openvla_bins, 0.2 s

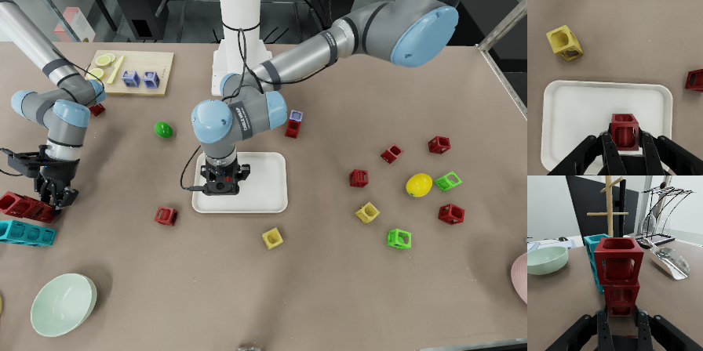R -642 99 662, -41 89 21, -88 -44 15, 45. L -110 19 695, -4 41 91, -100 3 -5, 45. Camera 700, 5 -41 -91

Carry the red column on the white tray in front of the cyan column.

128 128 129 128 128 128 30 128 130 133 129 127 129 15
